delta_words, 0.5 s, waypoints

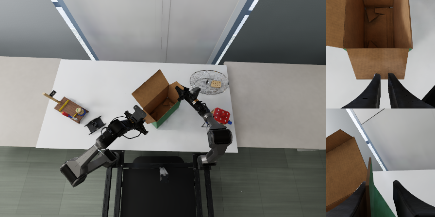R 128 875 443, -68 1 74, 66 45 60, 29. L -93 835 210, 38 85 37, 70 0 -71, 11. Camera 1108, 3 95 32, 100 -3 0

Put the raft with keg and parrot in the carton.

R right 22 up 28 near 15 tipaway 3 ccw 1 tipleft 2 open 1 L left 41 up 41 away 43 tipaway 5 ccw 14 open 31
